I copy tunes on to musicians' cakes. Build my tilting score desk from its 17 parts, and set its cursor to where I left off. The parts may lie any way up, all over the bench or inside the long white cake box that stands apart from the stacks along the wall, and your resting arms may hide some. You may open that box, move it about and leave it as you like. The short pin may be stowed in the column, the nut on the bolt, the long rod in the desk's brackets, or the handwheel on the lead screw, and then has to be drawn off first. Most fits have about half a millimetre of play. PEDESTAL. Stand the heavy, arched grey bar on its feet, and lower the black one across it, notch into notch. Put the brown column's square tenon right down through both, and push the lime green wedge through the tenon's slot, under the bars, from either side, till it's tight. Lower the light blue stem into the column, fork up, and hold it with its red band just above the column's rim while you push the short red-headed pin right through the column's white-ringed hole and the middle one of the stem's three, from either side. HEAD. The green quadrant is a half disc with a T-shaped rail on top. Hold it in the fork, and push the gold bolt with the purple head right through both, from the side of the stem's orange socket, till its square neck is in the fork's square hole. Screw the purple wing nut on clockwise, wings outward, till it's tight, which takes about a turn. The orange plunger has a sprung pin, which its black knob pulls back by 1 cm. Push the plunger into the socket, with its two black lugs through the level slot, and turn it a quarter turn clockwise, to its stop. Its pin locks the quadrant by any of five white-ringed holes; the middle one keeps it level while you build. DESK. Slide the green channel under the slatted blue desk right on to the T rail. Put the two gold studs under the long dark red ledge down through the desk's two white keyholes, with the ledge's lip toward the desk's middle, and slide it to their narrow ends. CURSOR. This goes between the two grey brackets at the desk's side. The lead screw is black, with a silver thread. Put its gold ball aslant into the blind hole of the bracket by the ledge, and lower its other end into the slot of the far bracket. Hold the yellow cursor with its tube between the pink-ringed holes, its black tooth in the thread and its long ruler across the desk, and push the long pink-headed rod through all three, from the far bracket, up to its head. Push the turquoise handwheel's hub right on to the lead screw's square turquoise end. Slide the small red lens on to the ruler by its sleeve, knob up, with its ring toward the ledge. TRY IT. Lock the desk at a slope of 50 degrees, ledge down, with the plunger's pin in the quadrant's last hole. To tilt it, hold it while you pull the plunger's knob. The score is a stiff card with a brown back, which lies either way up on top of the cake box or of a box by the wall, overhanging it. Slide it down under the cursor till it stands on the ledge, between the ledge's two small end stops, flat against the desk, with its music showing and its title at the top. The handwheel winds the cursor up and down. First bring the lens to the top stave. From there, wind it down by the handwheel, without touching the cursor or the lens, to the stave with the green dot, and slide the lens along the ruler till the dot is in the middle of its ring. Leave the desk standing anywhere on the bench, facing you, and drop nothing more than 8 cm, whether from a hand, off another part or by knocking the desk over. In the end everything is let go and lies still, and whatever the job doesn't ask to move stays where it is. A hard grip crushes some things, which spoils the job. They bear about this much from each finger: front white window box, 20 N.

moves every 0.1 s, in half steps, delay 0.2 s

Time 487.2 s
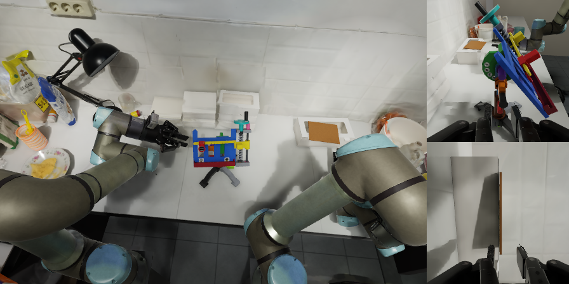C556 R646739402515499599500400499031 L478702388587550504504501400027

hold
hold
R495502510500500502489
R489502521500500502489
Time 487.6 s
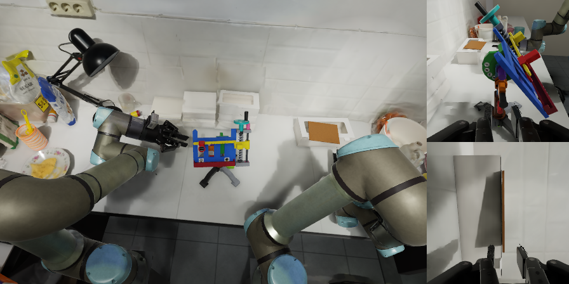C556 R646739402515500599500400500031 L478702388587550504504501400027

R485502529502500500489
R489500523
R489500523
R487500525
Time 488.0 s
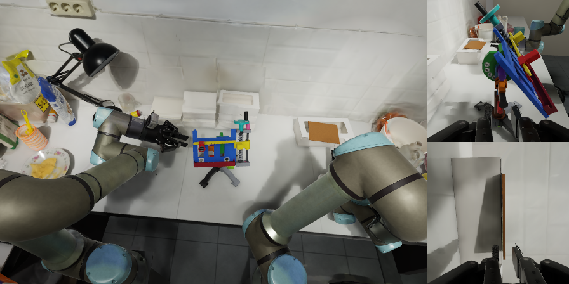C556 R643739406515499599500400499020 L478702388587550504504501400027

R484502531
R489502523
R495502522
R503500526
